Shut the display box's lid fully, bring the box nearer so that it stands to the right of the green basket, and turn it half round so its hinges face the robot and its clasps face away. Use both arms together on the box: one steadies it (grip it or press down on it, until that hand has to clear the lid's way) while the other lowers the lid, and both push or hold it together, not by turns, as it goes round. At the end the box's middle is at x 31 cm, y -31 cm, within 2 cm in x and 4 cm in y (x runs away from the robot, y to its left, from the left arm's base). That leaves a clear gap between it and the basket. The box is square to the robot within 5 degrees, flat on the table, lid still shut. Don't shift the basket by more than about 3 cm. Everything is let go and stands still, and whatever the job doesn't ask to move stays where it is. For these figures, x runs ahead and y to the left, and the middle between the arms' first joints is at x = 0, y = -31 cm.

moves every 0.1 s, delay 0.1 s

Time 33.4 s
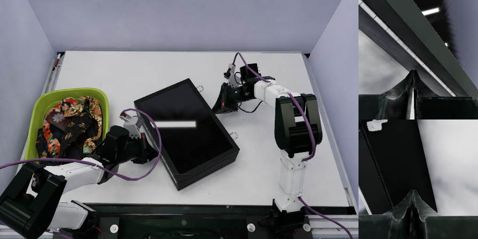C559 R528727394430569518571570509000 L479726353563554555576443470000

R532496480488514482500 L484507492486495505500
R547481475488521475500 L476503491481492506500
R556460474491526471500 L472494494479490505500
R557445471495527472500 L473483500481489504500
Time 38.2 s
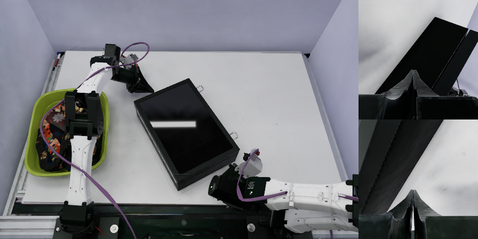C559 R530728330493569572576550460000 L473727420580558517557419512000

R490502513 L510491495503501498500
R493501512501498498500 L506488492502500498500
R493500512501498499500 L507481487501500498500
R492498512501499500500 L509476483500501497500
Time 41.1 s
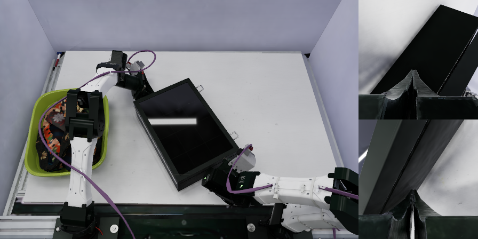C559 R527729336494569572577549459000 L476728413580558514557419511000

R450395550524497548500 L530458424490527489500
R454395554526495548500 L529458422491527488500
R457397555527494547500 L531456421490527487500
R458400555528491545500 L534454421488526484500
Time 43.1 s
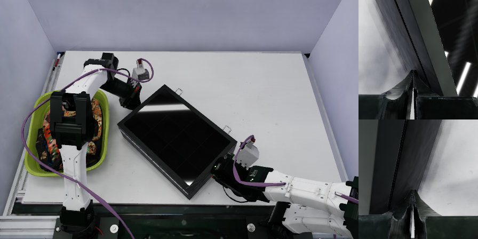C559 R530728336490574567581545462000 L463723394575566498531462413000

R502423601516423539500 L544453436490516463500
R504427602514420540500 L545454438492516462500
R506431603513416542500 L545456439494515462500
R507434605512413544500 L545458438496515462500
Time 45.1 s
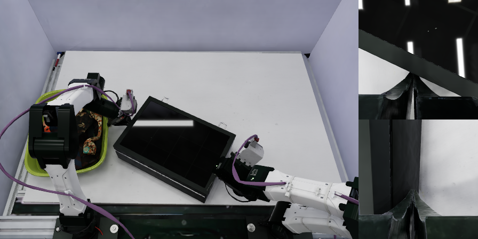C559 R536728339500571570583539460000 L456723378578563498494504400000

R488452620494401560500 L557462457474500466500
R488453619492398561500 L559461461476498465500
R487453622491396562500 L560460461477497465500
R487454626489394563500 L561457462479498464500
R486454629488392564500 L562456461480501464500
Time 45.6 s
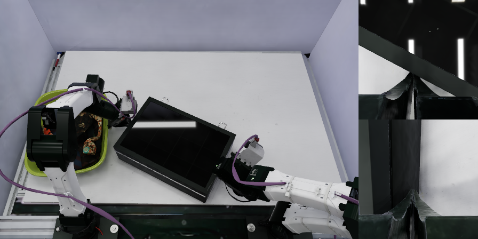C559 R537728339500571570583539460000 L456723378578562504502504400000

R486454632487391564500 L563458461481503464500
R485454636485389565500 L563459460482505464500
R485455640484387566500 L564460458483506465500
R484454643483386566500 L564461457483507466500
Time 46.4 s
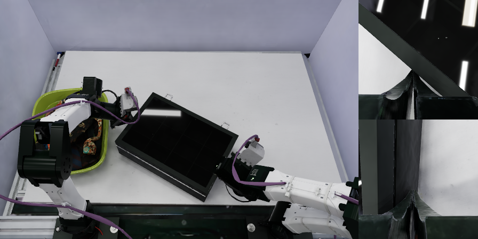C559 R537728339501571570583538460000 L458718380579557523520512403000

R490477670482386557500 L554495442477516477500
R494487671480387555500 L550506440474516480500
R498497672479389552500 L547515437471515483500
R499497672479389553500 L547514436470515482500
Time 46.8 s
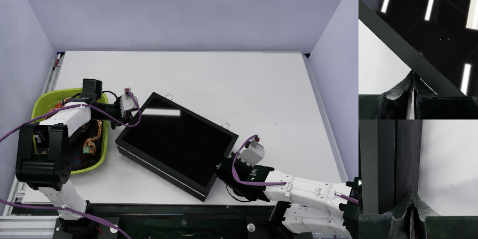C559 R537728339501571571583538460000 L458719380578557526522514403000

R500498671478390554500 L547513434469515481500
R500498671478390554500 L548512435469516481500
R500498671478390554500 L548512435469516481500
R499498671478390554500 L548511435469516481500
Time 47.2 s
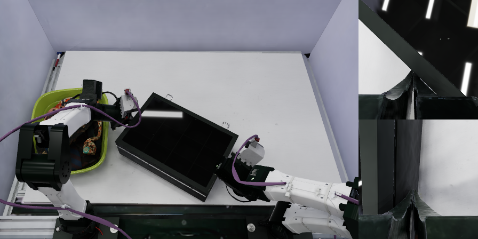C559 R537728339501571571583538460000 L458719380578557526522513403000

R499498671478390554500 L548511435470516481500
R499498671478390554500 L548511435469516481500
R499498671478390554500 L548511436470516481500
R499498671478390554500 L548511435469516481500
R499498671478390554500 L548511436470516481500
R503495664481399551500 L544511440471515482500
R506493656485407549500 L540510444473514484500
R510490649489416546500 L536509448475513485500
R513487641493425544500 L533508452477512487500
R517484634496433541500 L529508456479511488500
R520481626500442539500 L526506461481510490500
R524478619504451536500 L523505466483509491500
R527475611507460534500 L520503472486509492500
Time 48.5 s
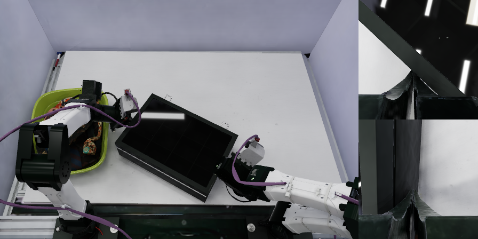C559 R538728339501571571583538460000 L457720379577559524523510403000

R531473603511468531500 L518500477489508493500
R535470595514477528500 L516498483492507493500
R539467587517486525500 L515496489495506494500
R544465579521495522500 L513493494497506494500
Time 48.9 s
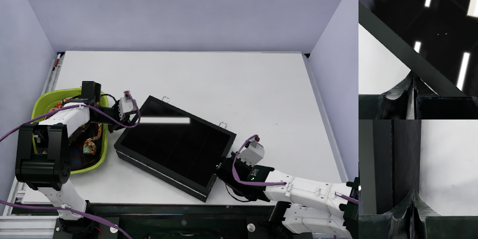C559 R537728340500570571583540460000 L454722377574563524524509403000

R549463570524503518500 L512491498499506495500
R555461561526512515500 L511489501501506495500
R553459545529520509500 L510487505503505495500
R521481495519515494500 L505488511505503497500
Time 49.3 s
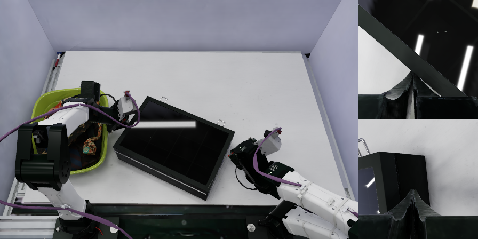C559 R548716356502554584565563457000 L454722377573564523523508403000

R506514468503517486500 L499489517507502499500
R523524464498528485500 L494490521508501501500
R524526461487514482500 L496484519507501498500
R518529456477494480500 L497478516505501496500
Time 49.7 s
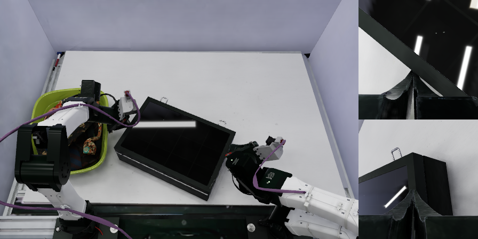C559 R543710352512543590561568459000 L455720376574564522522508403000

R512536449466476478500 L498474513503502494500
R501541443458465478500 L499471510501502493500
R496534455465470481500 L497471516504501494500
R497525467475478486500 L495473522507499495500
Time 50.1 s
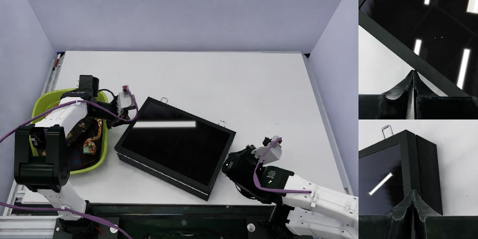C559 R539710343501558581573555460000 L455714377577561520521506402000

R505523475482486488500 L494480522507499497500
R510524479486491489500 L493487521506499498500
R513525480487493489500 L490496520505498501500
R514525481488494489500 L488501519504497502500
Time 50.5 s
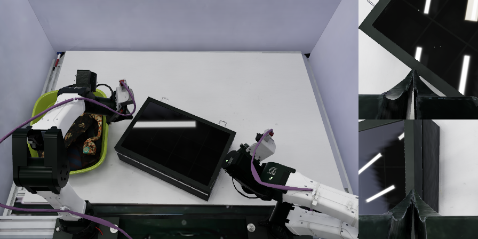C559 R537710341496563578577552462000 L457708378580556520519508402000

R515525481489495489500 L487503520505497503500
R515524482489496489500 L487503520505497503500
R515522484491496490500 L488504519505497503500
R514519487492497491500 L489506517504497503500
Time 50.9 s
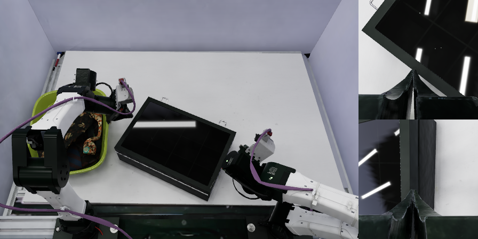C559 R538712339496566575579548462000 L457707379581555521519509402000

R511516490494498493500 L491508512502498503500
R509512493496500495500 L494507507501499503500
R506508496498500497500 L496503504501499503500
R503504499 L497501502
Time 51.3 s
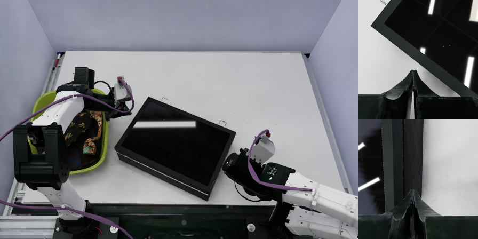C559 R541716336499571571583540462000 L455708382580556523520511403000

L498501501
hold
R499498502
R499498502
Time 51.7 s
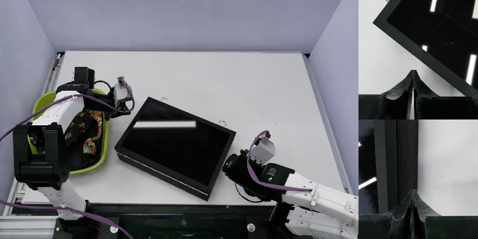C559 R541717336499571570584539461000 L455709382579557524521512403000

R499498502
R499498501
R498498501
R498498501
R499499501
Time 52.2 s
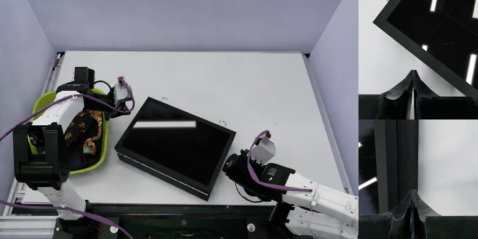C559 R541717336499571570583539461000 L455709382578557524521512403000

R499499502
R499499501
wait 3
R497503496495493502500 L492504505501503502500
R493507492489485505500 L483509510501505505500
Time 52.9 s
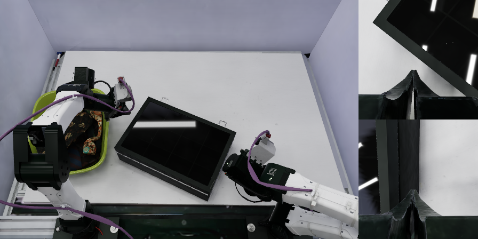C559 R541716336498571571583540462000 L455709383578557524521512403000

R494510493487481507500 L480518515504511511500
R493511494486478509500 L480529514505516516500
R491513497489476510500 L494534504496517514500
R489513500491475512500 L505533497487516509500
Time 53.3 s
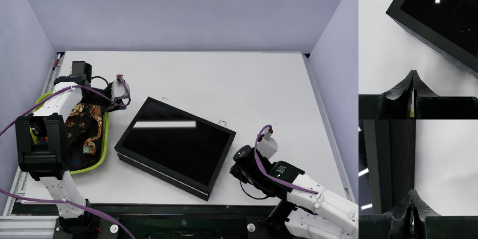C559 R543719336489578562584541464000 L449711389575562522512519403000

R485512505496473514500 L515527488474507497500
R481508509500472516500 L521524479463499488500
R479508513504474517500 L520525473461494483500
R480507516507477517500 L520523474462491481500
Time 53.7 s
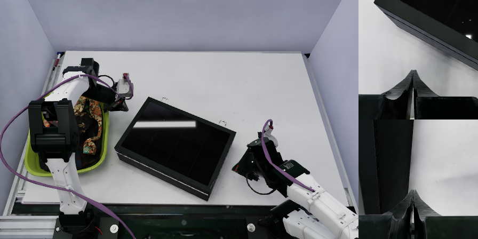C559 R545725338473580554584547472000 L451719391575565506506502400000

R480507516505486512500 L520518481475493486500
R481504517504495508500 L518512489487495492500
R479496515504497505500 L517504492495497495500
R480494512503499504500 L519503489496499496500
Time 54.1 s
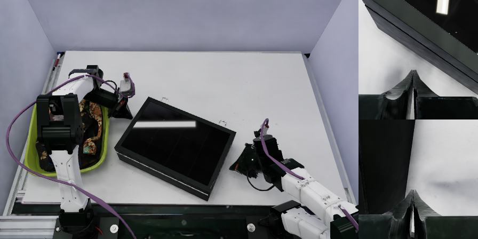C559 R543731341463579550582552478000 L454725388580559498512481402000

R481492509502498504500 L520499483495500495500
R480490510502498505500 L521493482495501494500
R480483513505497507500 L520489479494502493500
R479476516507496509500 L519487477492502491500
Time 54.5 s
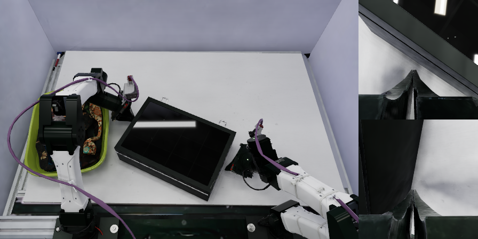C559 R540733341462579547583552479000 L457727386581559497512479403000

R481474516508497509500 L517490479492502492500
R483476515507497508500 L515492480493502493500
R485479512506497507500 L512494482493502495500
R485480510505497507500 L511494483494501495500
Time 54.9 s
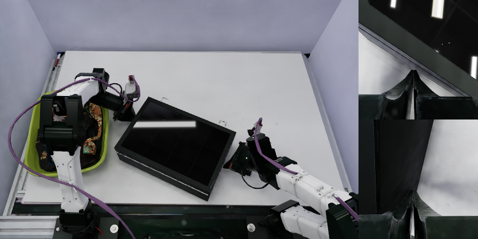C559 R539732343461577550582554480000 L459726385582557496510478403000

R486481510505497506500 L510494484494501495500
R486481509504497506500 L509494484494501495500
R487483509504497506500 L509494484494501495500
R488483509504497506500 L509495484494501495500
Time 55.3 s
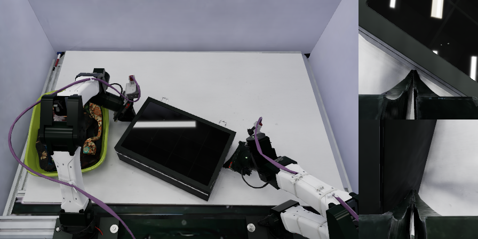C559 R538731343460577550581555480000 L459726385582557496510478403000

R488484509505497506500 L509495485494501496500
R488485509505498506500 L509495485494501496500
R488485509505498506500 L509495485493501496500
R488485509505498506500 L509495485493501496500
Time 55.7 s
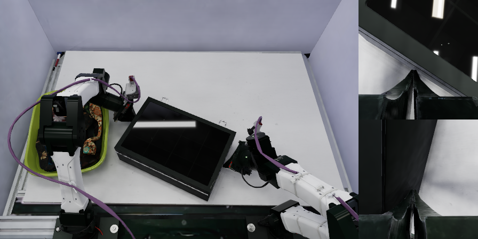C559 R538731343460577549581555480000 L459726385582557496510479403000

R488485509505498506500 L509495485493501496500
R470452526517494517500 L527480470482501487500
R451418544528490529500 L545466454472501478500
R448401547533487531500 L549454451472503475500
R444384550539485532500 L552443449472504473500
R448391549537480530500 L548445450474506475500
R450398548535475528500 L545447454478509477500
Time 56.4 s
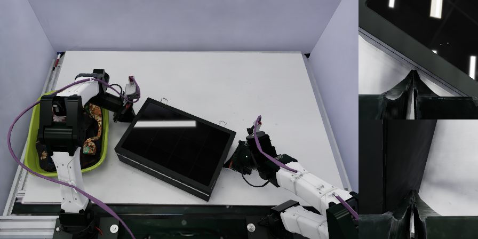C559 R539730343460579547583553482000 L459726383582557494509476403000

R454406553533469529500 L545448459482510477500
R456416555530464528500 L544451464484511477500
R458423556529461530500 L545459470487509476500
R458427554529459532500 L546464477489507476500
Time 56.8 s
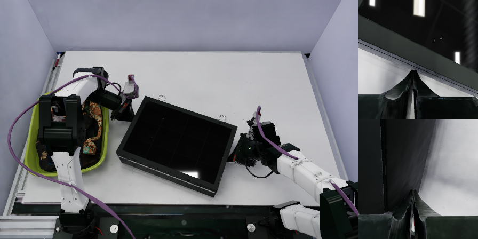C559 R542728350455579541584553490000 L459720381582556488499479402000

R459431549528460536500 L547467482491502475500
R460435543527460539500 L548467487492498475500
R458440535523463538500 L548467489499498473500
R458445528518466537500 L549465489505499472500
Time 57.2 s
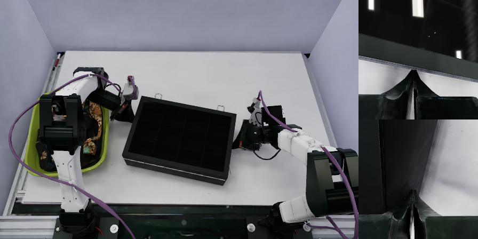C559 R545728361445575536582558503000 L458722380582556487498480402000

R455448524514468536500 L549457487515502471500
R453449517510469535500 L549453487522506470500
R451450510508473533500 L548453485517507471500
R449452502505476532500 L548455484510507472500
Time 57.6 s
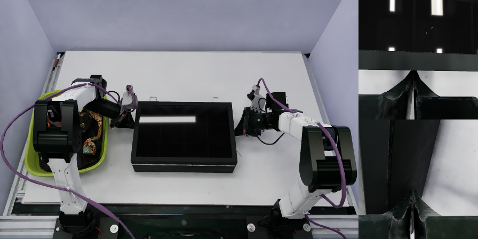C559 R547728375439570536579559518000 L458724376583556493500489401000

R449455487501479531500 L548456491508507472500
R448458478498480531500 L548457495507507472500
R449459474497480531500 L547457500507506472500
R449459473497480531500 L547456502508506472500
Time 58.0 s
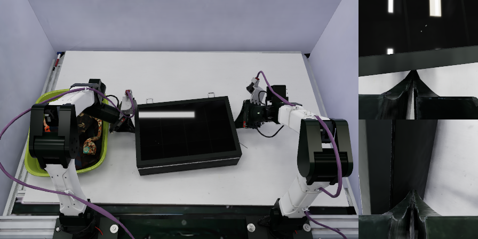C559 R547726380437568538578559523000 L458724372583556494499490401000

R449459473497480531500 L547457502508506472500
R448459473497480531500 L548456502508506472500
R448460472496480531500 L548456502508507473500
R448459472496480531500 L547456502507507473500
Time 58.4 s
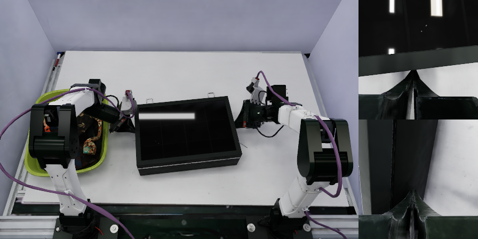C559 R547726380437568538578559523000 L458724372583556494499490400000

R448460469495485531500 L548456505508510473500
R448460466494489531500 L548455508509513473500
R449461463496491530500 L549457514508514474500
R450463457496491529500 L549461522508513475500
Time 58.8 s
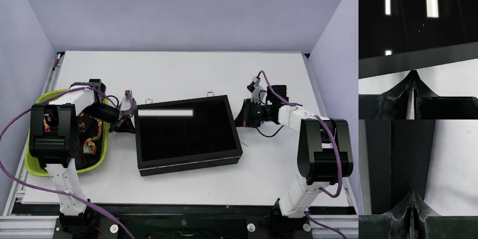C559 R548726382437566542577560522000 L458722372583555489494489401000

R451473453494488525500 L547473524510510477500
R452486451489485522500 L544483522512507480500
R455495453487484520500 L540491517511506483500
R458502453485486518500 L537498516511505486500
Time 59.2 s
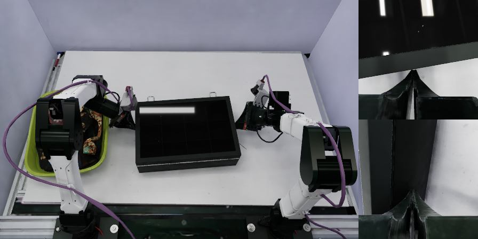C559 R548726380439565546578560519000 L459723375583555486490490401000

R458501453485486518500 L536496513509505485500
R458500453485485519500 L535493511507504485500
R458499454485485519500 L535492509506504485500
R457499454485485519500 L535492509506504485500
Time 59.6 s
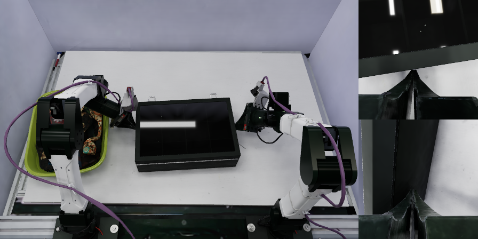C559 R548726379439565546578560519000 L459724376582555486490491401000

R458499454485485519500 L535492509506504485500
R458499454485485519500 L535492509506504485500
R457499454485485519500 L535492509506504485500
R457499454485485519500 L535492509506504485500
R457499454485485519500 L535492509506504485500
R458499454485485519500 L535492509506504485500
R466502456484483515500 L528495512507499489500
R474505458482481511500 L521498516508495493500
R482508461481479507500 L514500519510490497500
R490511462480480504500 L507503522510488500500
R498508474483483503500 L500503511508488503500
